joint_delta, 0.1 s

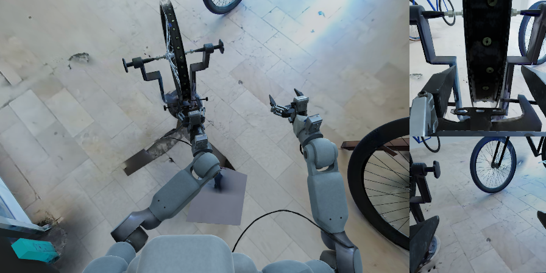R joints -50 47 29 100 44 -34 -9, 664 -327 516, 93 26 -27, 26 -96 -1, 101. L joints 36 -87 18 -83 -24 12 -63, 672 36 441, 96 26 -8, 25 -97 -2, 70. Camera 73 -27 1507, 38 0 -92, -1 -100 0

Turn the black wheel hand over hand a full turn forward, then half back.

R500501499502500499502468 L499503499500498499502482
